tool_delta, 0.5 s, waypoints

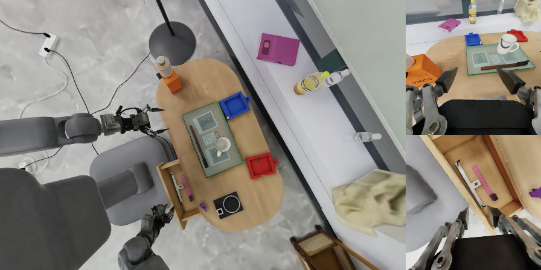R -183 817 -347, 20 97 14, 98 -19 -8, 45. L -169 648 113, 78 58 21, 25 2 -97, 88. Camera 841, 0 100 6, 100 0 0

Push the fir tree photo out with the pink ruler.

R493544513490509566501
